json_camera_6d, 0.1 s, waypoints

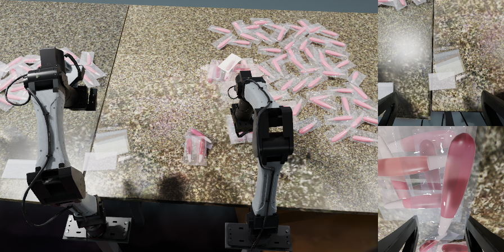R 185 9 1261, -6 55 83, 13 83 -54, 55. L -335 -68 1029, 1 15 99, 100 2 -1, 98. Camera 1102, 0 -58 -81
{"right": {"position": [0.185, 0.009, 1.261], "rotation": [0.990, -0.073, 0.121, 0.127, 0.834, -0.537], "gripper": 0.055}, "left": {"position": [-0.335, -0.068, 1.029], "rotation": [0.026, -0.989, 0.147, 1.000, 0.024, -0.013], "gripper": 0.098}}

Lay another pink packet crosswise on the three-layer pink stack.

{"right": {"position": [0.184, 0.010, 1.263], "rotation": [0.990, -0.073, 0.124, 0.129, 0.828, -0.546], "gripper": 0.049}, "left": {"position": [-0.335, -0.068, 1.029], "rotation": [0.026, -0.989, 0.145, 1.000, 0.024, -0.013], "gripper": 0.098}}
